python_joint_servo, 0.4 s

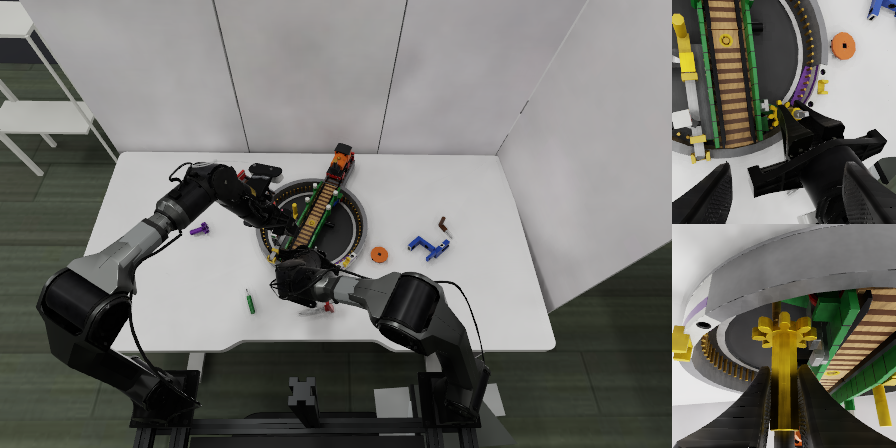R joints 62 119 -76 -50 56 -69, 306 -5 81, 61 -18 -77, 30 95 1, 14. L joints -29 94 -80 -21 62 3, 305 64 220, 11 -44 -89, -44 -82 36, 60. Camera -106 -36 939, 51 -2 -86, 1 -100 3
right.servo_j([1.089, 2.078, -1.331, -0.877, 0.975, -1.196])
right.gripper.move(0.014)
left.servo_j([-0.503, 1.632, -1.402, -0.358, 1.090, 0.058])
left.gripper.move(0.060)

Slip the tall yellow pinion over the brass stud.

right.servo_j([1.087, 2.083, -1.328, -0.887, 0.985, -1.187])
right.gripper.move(0.000)
